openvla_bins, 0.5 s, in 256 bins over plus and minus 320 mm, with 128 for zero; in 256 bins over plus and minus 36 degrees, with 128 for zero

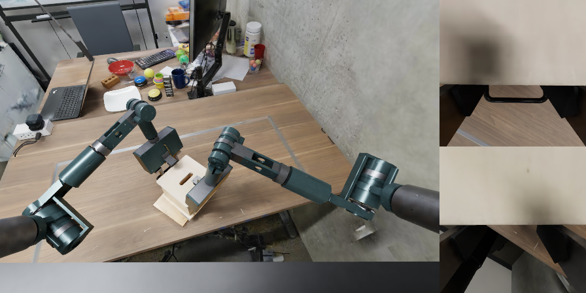R -51 168 708, -17 49 86, 63 -62 47, 64. L -178 93 783, 24 74 63, -62 62 -49, 60. Base. Camera 791, 0 -61 -79

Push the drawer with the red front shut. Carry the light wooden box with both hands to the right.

138 124 131 128 122 121 201 136 126 130 128 123 120 192 128 128 128
